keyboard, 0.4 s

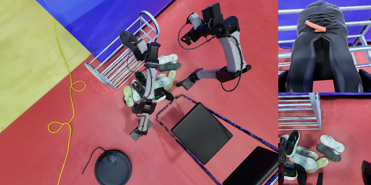R 304 711 409, -34 88 34, 72 0 70, 98. L 1 849 370, -50 59 64, 78 -2 63, 86. Camera 1432, 0 100 6, 100 0 0

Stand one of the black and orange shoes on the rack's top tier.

L> a1 f1 w2 x35
